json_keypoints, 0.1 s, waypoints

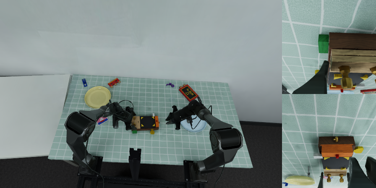R 250 -137 98, -5 50 -86, -100 -9 1, 16. L 255 70 54, 6 -50 -86, 99 12 0, 87. Camera -141 30 1025, 53 1 -85, 6 -100 3
{"right": {"points": [256.4, -197.4, 202.0, 267.8, -135.8, 98.2, 232.5, -139.0, 98.4]}, "left": {"points": [247.4, 129.6, 157.3, 308.0, 76.6, 53.4, 201.4, 63.2, 53.6]}}

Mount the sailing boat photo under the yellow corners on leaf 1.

{"right": {"points": [256.4, -208.2, 207.0, 267.8, -147.2, 102.7, 232.2, -151.1, 102.7]}, "left": {"points": [247.6, 147.6, 184.0, 307.4, 94.4, 79.8, 201.3, 81.8, 80.1]}}
